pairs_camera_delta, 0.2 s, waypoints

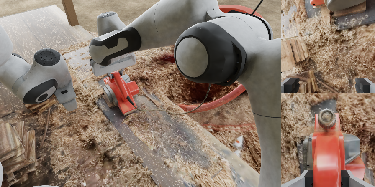R -116 -89 849, 3 70 72, 89 -34 30, 32. L -327 1 784, -19 39 90, 49 83 -26, 78. Camera 725, -3 -69 -72

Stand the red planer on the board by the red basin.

R: position x=-1 y=-22 z=-23 rotation rx=+0.0 ry=+0.0 rz=+0.0 grip=-32 | L: grip=+1
